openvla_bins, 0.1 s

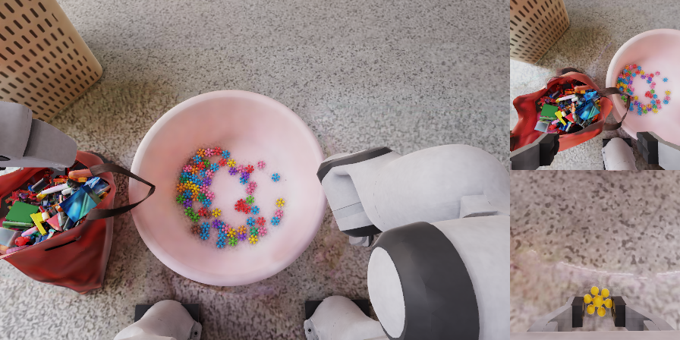R 273 115 839, -13 25 96, 11 -96 27, 26. L -354 -10 450, -2 28 96, 100 0 2, 77. Camera 871, 0 -27 -96

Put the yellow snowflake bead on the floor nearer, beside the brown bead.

128 128 128 129 127 129 129 128 128 128 128 128 128 253
